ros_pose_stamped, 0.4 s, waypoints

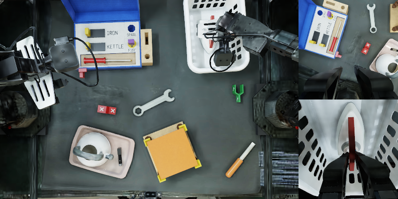R 276 -216 74, 28 2 -96, -5 100 0, 10. L 83 223 280, 9 -24 -97, -94 -34 0, 21. Camera 0 -2 857, 4 1 -100, 0 -100 -1
right_pose: {position: {x: 0.2764, y: -0.2164, z: 0.0738}, orientation: {x: -0.022, y: 0.990, z: 0.005, w: 0.140}}
right_gripper: {position: 0.0101}
left_pose: {position: {x: 0.0828, y: 0.2225, z: 0.2805}, orientation: {x: 0.810, y: -0.571, z: 0.105, w: 0.075}}
left_gripper: {position: 0.0213}

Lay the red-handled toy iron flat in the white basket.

right_pose: {position: {x: 0.2737, y: -0.2168, z: 0.0729}, orientation: {x: -0.023, y: 0.990, z: 0.004, w: 0.136}}
right_gripper: {position: 0.0358}
left_pose: {position: {x: 0.0834, y: 0.2216, z: 0.2799}, orientation: {x: 0.810, y: -0.572, z: 0.104, w: 0.076}}
left_gripper: {position: 0.0206}
